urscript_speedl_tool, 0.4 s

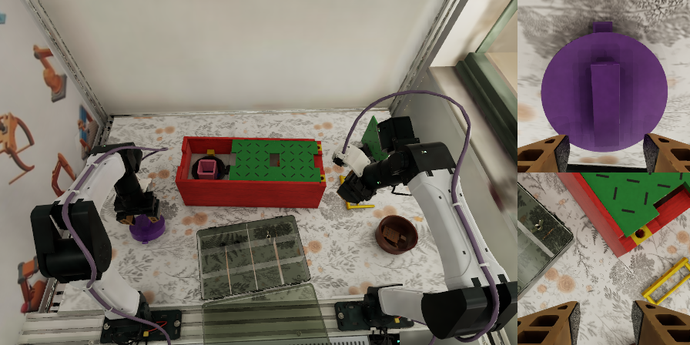R 223 643 379, -39 88 28, 60 1 80, 35. L -323 794 350, 2 98 -22, 99 0 12, 50. Camera 879, 1 84 54, 100 -1 0

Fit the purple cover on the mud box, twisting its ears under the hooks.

speedl(in_tool([0.000, 0.000, 0.000, 0.00, 0.00, 0.00]), a=5) # right
rq_move(155) # right
speedl(in_tool([0.004, 0.001, 0.034, 0.01, 0.02, 0.01]), a=5) # left
rq_move(119) # left
